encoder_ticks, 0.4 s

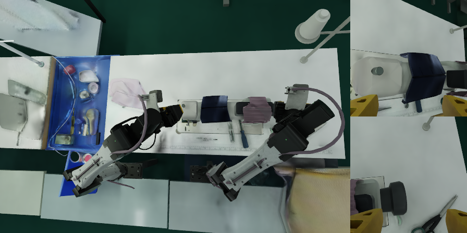R joints -49 97 123 -79 -14 -41, 286 -496 361, 57 -27 -78, -13 -96 24, 50. L joints -53 89 105 -57 -8 -61, 275 -85 358, 58 -49 -65, 1 -80 60, 50. Camera 137 -209 1151, 13 15 -98, 3 -99 -14
1492,3154,3444,1147,1888,1584,50,1450,3064,3238,1402,1952,1357,50

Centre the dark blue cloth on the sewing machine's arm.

done
